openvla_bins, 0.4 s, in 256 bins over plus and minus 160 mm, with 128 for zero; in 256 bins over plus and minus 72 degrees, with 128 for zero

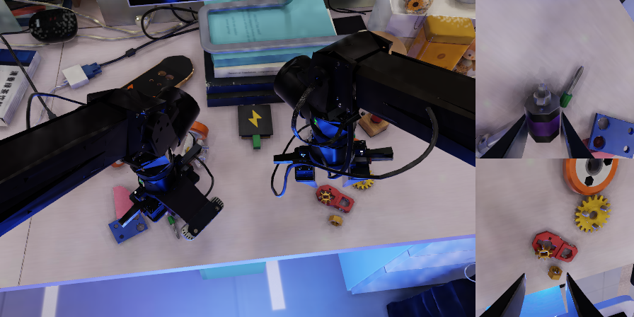R 150 40 598, 19 55 82, 98 -4 -20, 38. L -115 75 628, 1 50 87, -66 66 -37, 30. Camera 605, 0 -49 -87

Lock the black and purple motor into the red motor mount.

129 125 130 114 111 112 107 128 128 128 128 128 128 0
